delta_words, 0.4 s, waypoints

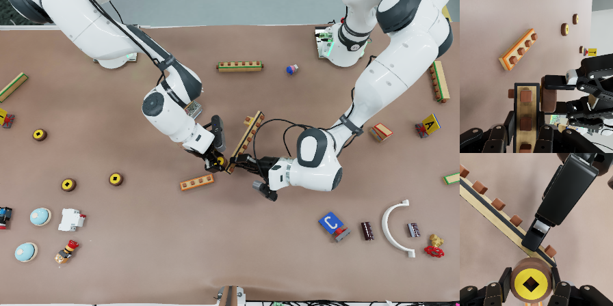R -50 918 307, 46 88 -16, 13 -24 -96, 52. L 4 925 311, -81 49 32, -47 -87 14, 31. Camera 1038, -2 94 35, 100 2 0

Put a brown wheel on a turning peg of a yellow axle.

R left 4 up 4 away 4 tipaway 2 ccw 1 tipright 2 close 41 L down 3 away 4 cw 1 close 31
